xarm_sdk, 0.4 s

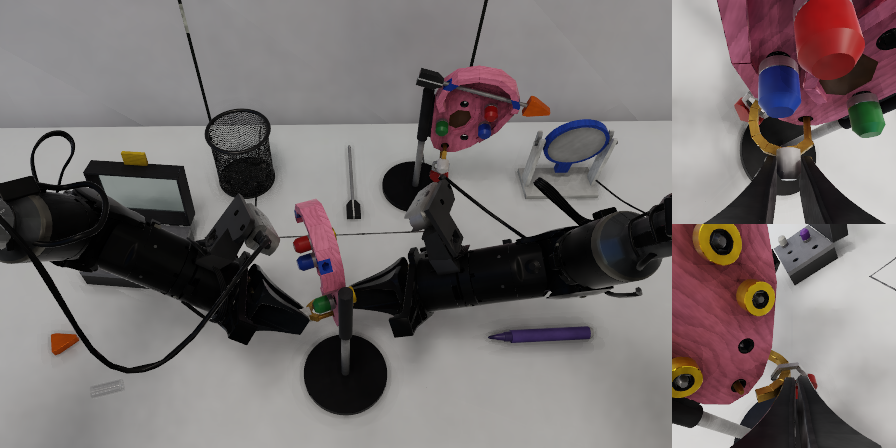R 332 -19 78, 11 90 -43, 83 -32 -45, 0. L 300 51 90, -9 -80 -59, -83 -26 49, 14. Camera 2 0 623, 62 0 -78, -1 -100 -1
right.set_servo_cartesian([332.0, -19.0, 78.1, -133.3, -51.6, 29.4])
right.set_gripper_position(0)
left.set_servo_cartesian([300.1, 50.7, 89.9, 140.4, -40.2, -44.3])
left.set_gripper_position(123)

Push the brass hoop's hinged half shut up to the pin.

right.set_servo_cartesian([322.0, -14.3, 83.6, -133.0, -52.0, 30.3])
left.set_servo_cartesian([300.1, 50.7, 89.9, 140.3, -40.4, -44.2])
left.set_gripper_position(0)
